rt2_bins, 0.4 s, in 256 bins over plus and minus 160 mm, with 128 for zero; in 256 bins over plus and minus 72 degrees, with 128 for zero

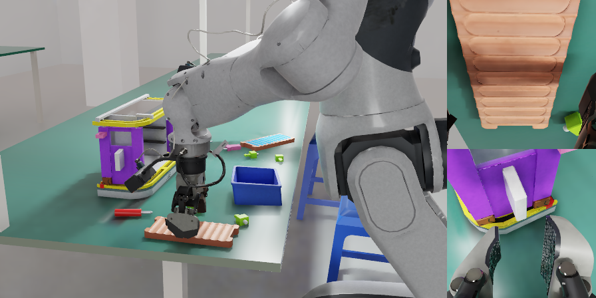R 477 -193 116, 39 82 -41, 90 -43 0, 32. L 269 293 23, 0 0 -100, 3 -100 0, 102. Camera -28 1159 452, 25 -92 -29, -97 -26 0

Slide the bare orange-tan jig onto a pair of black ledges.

0 128 128 128 128 128 128 184 128 128 120 128 128 127 48
